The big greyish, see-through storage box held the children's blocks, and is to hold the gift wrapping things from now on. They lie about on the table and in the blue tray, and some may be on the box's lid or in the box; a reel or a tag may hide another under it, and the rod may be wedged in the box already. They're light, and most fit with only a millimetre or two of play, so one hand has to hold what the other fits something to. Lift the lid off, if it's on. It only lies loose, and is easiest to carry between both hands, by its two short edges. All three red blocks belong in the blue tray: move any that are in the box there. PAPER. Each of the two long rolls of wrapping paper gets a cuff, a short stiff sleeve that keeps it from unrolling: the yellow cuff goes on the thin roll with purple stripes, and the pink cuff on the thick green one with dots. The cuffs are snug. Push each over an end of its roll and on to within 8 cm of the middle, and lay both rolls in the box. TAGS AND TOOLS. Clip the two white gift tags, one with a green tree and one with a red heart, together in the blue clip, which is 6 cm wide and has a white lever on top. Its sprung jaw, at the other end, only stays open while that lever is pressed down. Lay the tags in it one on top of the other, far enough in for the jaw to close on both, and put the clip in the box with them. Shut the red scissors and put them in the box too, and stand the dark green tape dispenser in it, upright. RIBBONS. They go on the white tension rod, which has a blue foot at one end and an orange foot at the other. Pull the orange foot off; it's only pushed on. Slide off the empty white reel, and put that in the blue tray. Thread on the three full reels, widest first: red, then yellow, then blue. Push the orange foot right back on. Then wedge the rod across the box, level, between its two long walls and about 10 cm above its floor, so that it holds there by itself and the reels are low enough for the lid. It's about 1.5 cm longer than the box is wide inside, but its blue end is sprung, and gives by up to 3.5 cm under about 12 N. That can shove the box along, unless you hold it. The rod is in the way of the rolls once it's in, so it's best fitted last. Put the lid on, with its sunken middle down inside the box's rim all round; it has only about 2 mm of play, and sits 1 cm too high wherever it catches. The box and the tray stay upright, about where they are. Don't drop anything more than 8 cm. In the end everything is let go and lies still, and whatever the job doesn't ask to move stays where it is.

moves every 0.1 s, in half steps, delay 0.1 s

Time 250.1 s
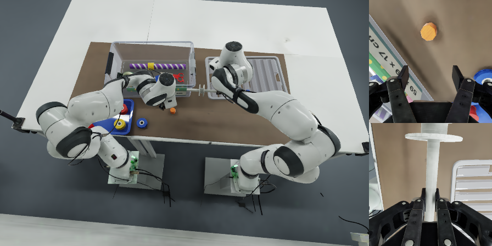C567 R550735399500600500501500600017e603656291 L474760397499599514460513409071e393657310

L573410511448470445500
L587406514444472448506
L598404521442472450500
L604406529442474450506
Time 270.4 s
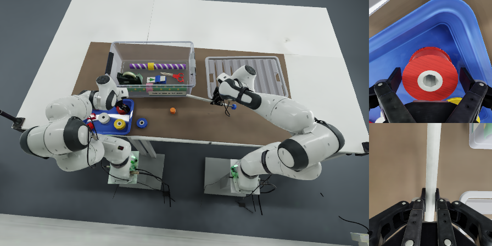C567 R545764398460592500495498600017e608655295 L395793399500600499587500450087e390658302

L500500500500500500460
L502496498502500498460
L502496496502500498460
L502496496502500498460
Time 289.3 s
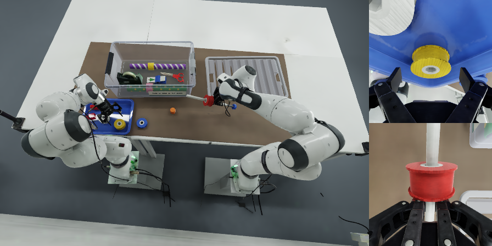C567 R546764398461592500495498600017e608656295 L392785373538584462571500570087e390658305

hold
hold
L500496502
L502496502
L502496502
L502496502
L502496502
L502496502
L502496502
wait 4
L509514491
L519528485
L524542476
L530552474500498498500
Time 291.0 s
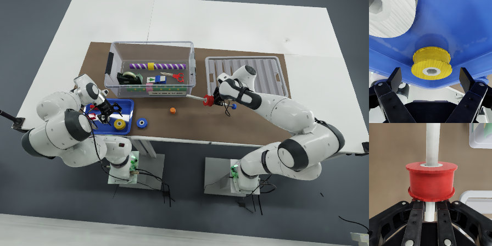C567 R546764398461592500495498600017e608655295 L392787372538584462571500570087e390658305

L527540478
L521528489
L516516497
L512510501
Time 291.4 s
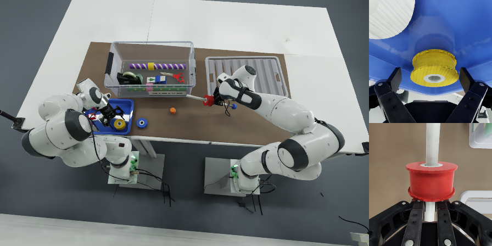C567 R546764398461592500495498600017e608655295 L394791370538584461571500570087e390658305

L512510503
L512510503
L512508501
L510508501
L506506500498498498460
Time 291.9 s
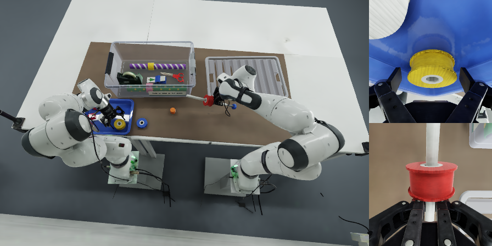C567 R546764398461592500495498600017e608655295 L395792370538584462571500571087e390658306

L502504500498498498460
L498502500498500498460
L498500502500500500460
L496500502500500500460
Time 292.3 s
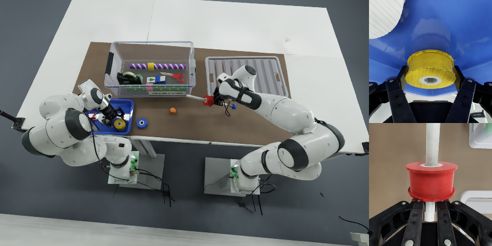C567 R546764398461592500495498600017e608655295 L396792370539584462570500571070e390658306

L496500502500502500460
L496500502500502500460
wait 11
L496500502
L502470504502504498490
L510440505504506498490
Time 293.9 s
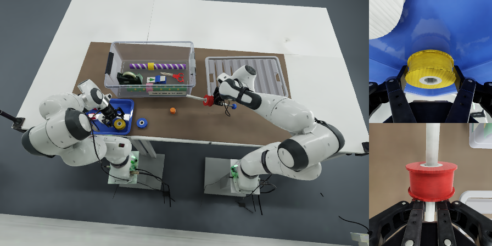C567 R546764398461592500495498600017e608655295 L396792370539584462571499571070e390658306

L547416517515524489490
L584396524527540480490
L616394530536552473490
L630398525542556471490
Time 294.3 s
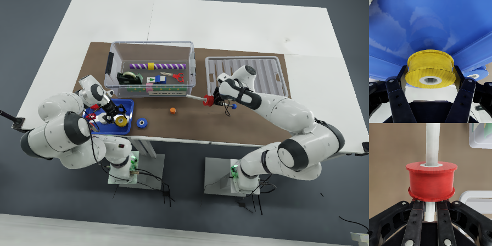C567 R546764398461592500495498600017e608655295 L404783374540584462580488558070e388659302

L632406523544558471490
L630410519544560469490
L626414519544560469490
L624416524544560469490
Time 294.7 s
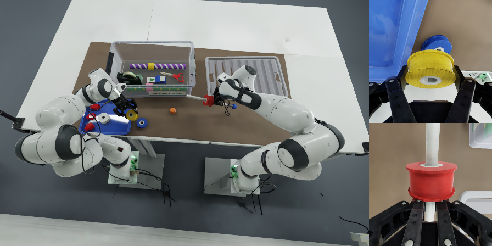C567 R546764398461592500495498600017e608655295 L424772379543584467590465527070e384661296

L624420528544560469490
L624420530544560469490
L624420530544560469490
L622420530544558469490e485498521
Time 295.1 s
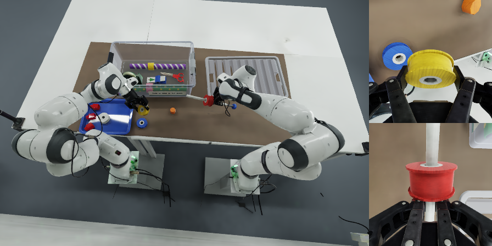C567 R546764398461592500495498600017e608655295 L444763384547584471585449489070e379662297

L622422530542558471490e496494530
L620426532542560471490
L621430536540560473490
L625432540540560473490
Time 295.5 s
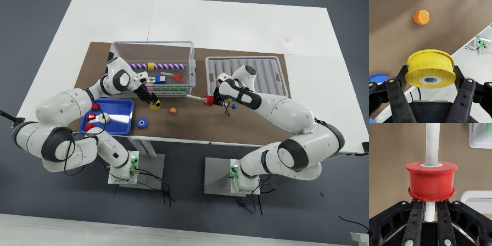C567 R546764398461592500495498600017e608655295 L462752388552581474567442453070e378661303

L627434541540560473490
L629434541540560471490
L625438540536558473490
L619442540534554476490
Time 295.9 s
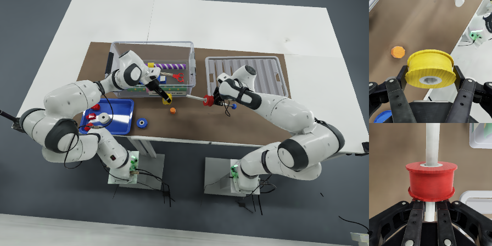C567 R546764398461592500495498600017e608655295 L482744393556579474540447425070e382658313

L602462531525538482490
L590480524517524487490
L557488514510512493490
L531488508504506496490
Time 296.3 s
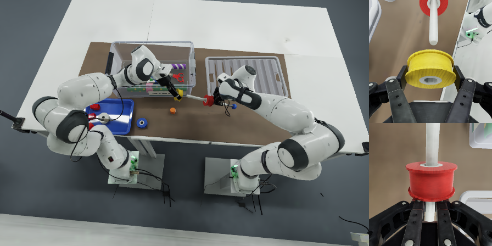C567 R546764398461592500495498600017e608655295 L496742397557578473523454414070e390657320

L510480505
L502474502
L500474500
L500476496
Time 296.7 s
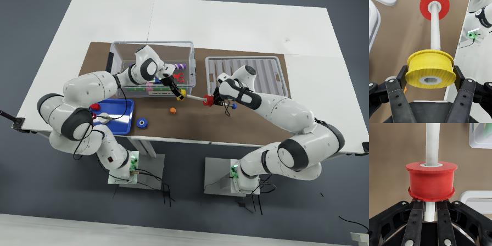C567 R546764398461592500495498600017e608655295 L498742398557578473523454414070e392657322

L498478494
L495482492
L495486490
L493490490
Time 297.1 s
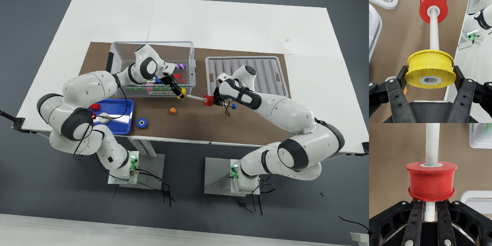C567 R546764398461592500495498600017e608655295 L498741398558577473522454414070e392657322

L493494492
L494498494
L496502496
L498504496
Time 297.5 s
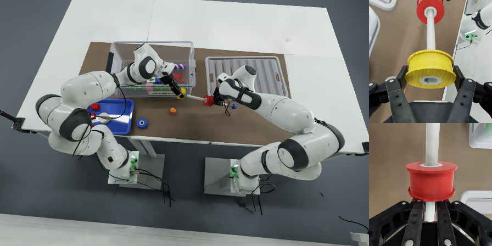C567 R546764398461592500495498600017e608655295 L498739398558577473521454414070e391657322

L498506496
L498506498
hold
hold
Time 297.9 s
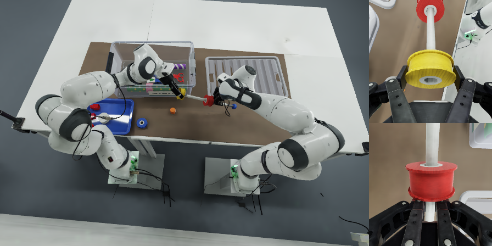C567 R546764398461592500495498600017e608655295 L497740397558577473521453414070e391657321

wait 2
L510504499
L520508499
L526512498
L530516502502498498490
L532518506
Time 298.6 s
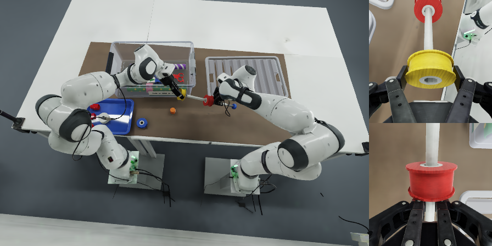C567 R546764398461592500495498600017e608655295 L499740396558576472521453414070e391657321

L531520508
L533522510
L533522512
L529522512
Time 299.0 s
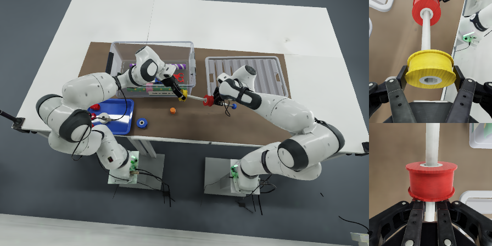C567 R546764398461592500495498600017e608655295 L501740395559576473521453414070e392657321

L525520514
L521516515
L521514515
L519514515
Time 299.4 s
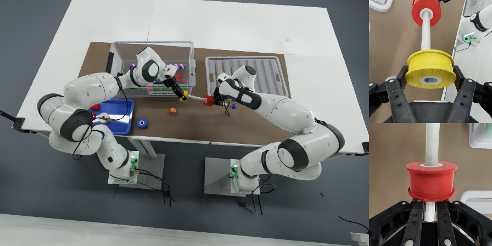C567 R546764398461592500495498600017e608655295 L502741395559576473521453414070e393657322

L519514515
L519512515
L515508513
L509502511
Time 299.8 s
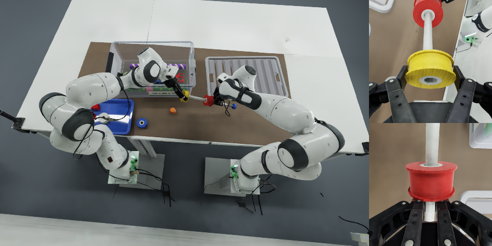C567 R546764398461592500495498600017e608655295 L504743396559576474521454414070e394656323

L504498506
L498496502
L496496498
L494496496
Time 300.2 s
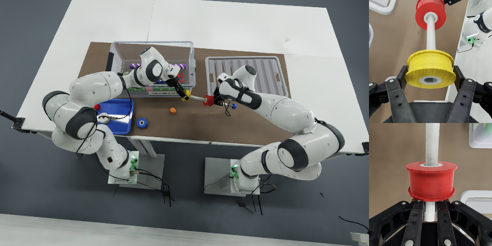C567 R546764399461592500496498600017e608655295 L505743397558577474521454414070e396656324

L494496496
L494496496
L494496496
L496496496
L496496496
L496496496
L496496496
L496496496
L498496494
L498498494
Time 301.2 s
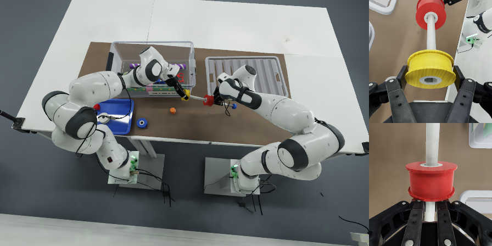C567 R546764399461592500496498600017e608655295 L504743397559576474521454414070e396656324

L498500494
L498500496
L500500496
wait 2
L506504498
L512508497
L518510499
L522512500
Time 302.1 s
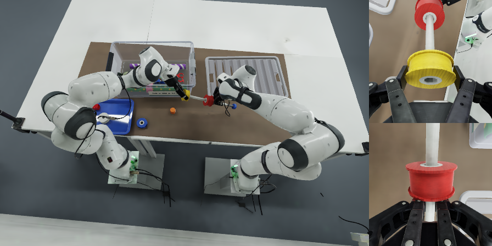C567 R546764398461592499495499600017e608655295 L504743397559576473521454414070e396656324

L536518502
L548522505
L561528506
L569534511
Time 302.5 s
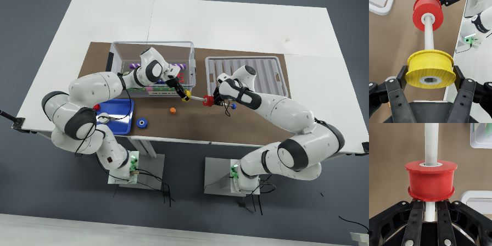C567 R546764398461592499495499600017e608655295 L507743395559576473521453414070e397656324

L559532514
L545526517
L533520518
L525516518
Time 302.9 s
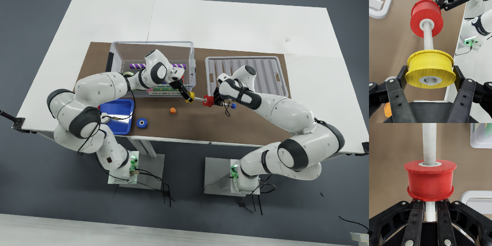C567 R546764398461592499495499600017e608655295 L511745395559576473521453414070e400657326

L521514519
L519514517
L515512515
L509508511
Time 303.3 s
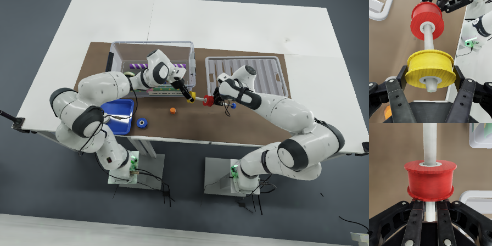C567 R546764399461592500496498600017e608655295 L514747396559576473521453414070e402657327

L503504508
L498500504
L496498502
L494496502
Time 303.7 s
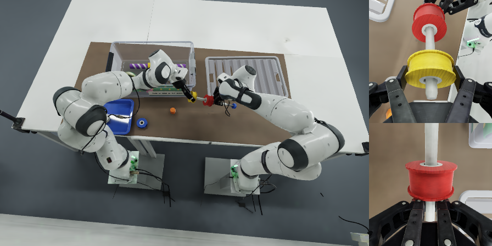C567 R546764399460592500496498600017e608655295 L514748397559577474521454414070e404657328

L494498500
L494498500
L494498500
L494498500
L494498500
L496498498
L496498498
L496498498
L496498498
L496498498
L496498498
L496498496
L498496496
L498496498
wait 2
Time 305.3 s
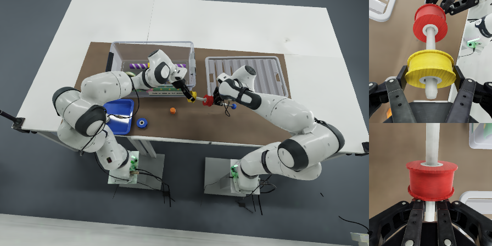C567 R545764398460592500496498600017e608655295 L514747397559576474521454414070e404657328

hold
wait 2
L502500498500500500518
L502500498500500500518
L502500498500500500518
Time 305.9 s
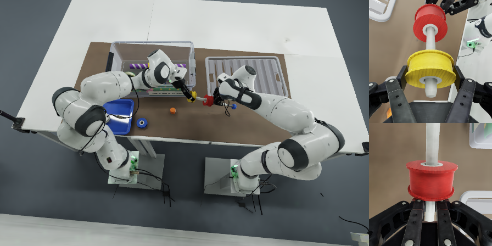C567 R545764398460592499495499600017e608655295 L514747397559576474521454414073e403657328

L502500498500500500515
R500498504 L502502496
R500498504 L502504496
R500498504 L502506496
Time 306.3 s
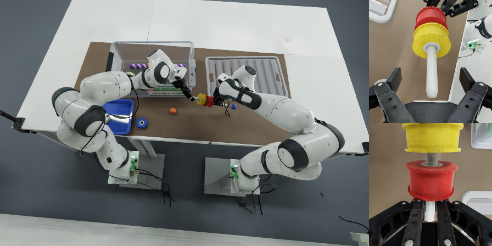C567 R545764398460592499495499600017e608655295 L514747398559576474521454414087e403657327

R500498504 L502506496
R500498504 L502504496
R500498504 L502504496
R500498504 L502502496
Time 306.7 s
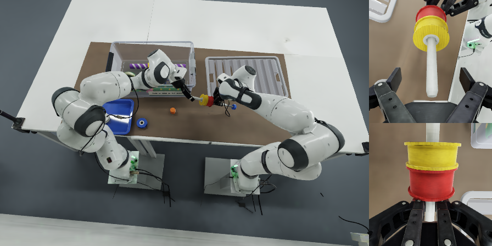C567 R545764398460592499495499600017e608655295 L514747397559576474521454414087e403657327

hold
L476490498499500512500
L448478498500500522500
L412466498498500536500
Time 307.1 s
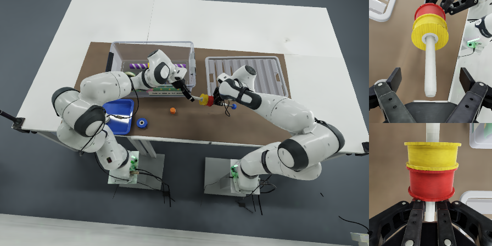C567 R545764398460592500496498600017e608655295 L512748397557578474522455414087e402657327

L388450500499500542500
L369480491499498550500
L358518480500498558500
L353558468500498564500
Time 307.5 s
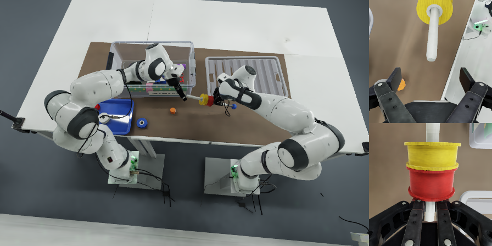C567 R545764398460592500496498600017e608655295 L496744395538588472530460414087e397656324

L351584462501498566500
L349594460501498566500
L347594460503496566500
L345588463503496568500
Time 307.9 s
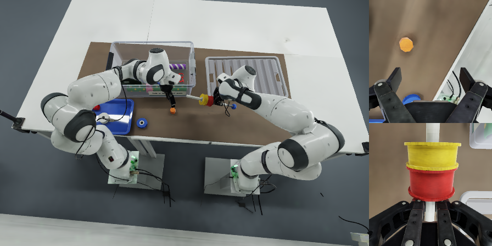C567 R545764398460592500495498600017e608655295 L476758389508595471540470413087e396656322

L343584463505496568500
L343582463505498568500
L345582467505498566500
L352584470504498562500
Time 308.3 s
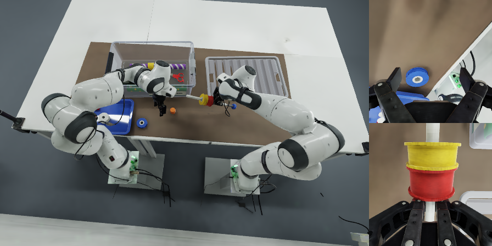C567 R545764398460592500495498600017e608656295 L455771381478593471547484413087e397656321

L360584474506498560500
L389576484505498546500
L415568490504498534500
L448544506505498520500
